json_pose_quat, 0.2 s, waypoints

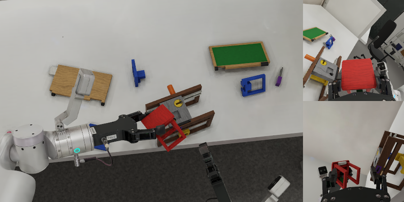R 442 -59 147, 93 26 28, 33 -17 -93, 70. L 502 51 195, 17 -97 -19, -71 -25 66, 65. Camera 193 89 1060, 38 -5 -92, -12 -99 0
{"right": {"position": [0.442, -0.059, 0.147], "rotation": [0.569, -0.521, 0.299, -0.562], "gripper": 0.070}, "left": {"position": [0.502, 0.051, 0.195], "rotation": [0.557, 0.729, -0.250, 0.311], "gripper": 0.065}}

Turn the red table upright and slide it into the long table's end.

{"right": {"position": [0.450, -0.054, 0.148], "rotation": [0.514, -0.579, 0.288, -0.564]}, "left": {"position": [0.504, 0.077, 0.180], "rotation": [0.503, 0.730, -0.311, 0.344], "gripper": 0.023}}
